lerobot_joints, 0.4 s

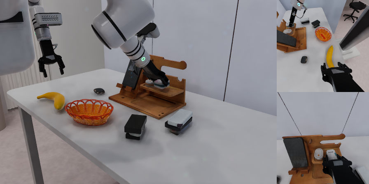R joints 38 113 -125 -80 -4 63 66, 501 -127 106, 70 -2 -71, -2 -100 1, 44. L joints -21 -81 99 80 99 90 -92, 272 246 118, -7 -42 -91, -99 17 0, 61. Camera -152 -612 371, 69 63 -35, 67 -74 0
{"right_j1.pos": 38.2, "right_j2.pos": 113.4, "right_j3.pos": -125.4, "right_j4.pos": -79.6, "right_j5.pos": -3.7, "right_j6.pos": 63.2, "right_j7.pos": 65.6, "right_grip.pos": 71, "left_j1.pos": -20.7, "left_j2.pos": -80.5, "left_j3.pos": 99.0, "left_j4.pos": 79.6, "left_j5.pos": 99.1, "left_j6.pos": 90.1, "left_j7.pos": -92.1, "left_grip.pos": 99}

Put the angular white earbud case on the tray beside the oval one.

{"right_j1.pos": 41.5, "right_j2.pos": 113.3, "right_j3.pos": -126.1, "right_j4.pos": -73.0, "right_j5.pos": -2.1, "right_j6.pos": 58.7, "right_j7.pos": 67.8, "right_grip.pos": 46, "left_j1.pos": -20.7, "left_j2.pos": -80.5, "left_j3.pos": 99.0, "left_j4.pos": 79.6, "left_j5.pos": 99.1, "left_j6.pos": 90.1, "left_j7.pos": -92.1, "left_grip.pos": 100}
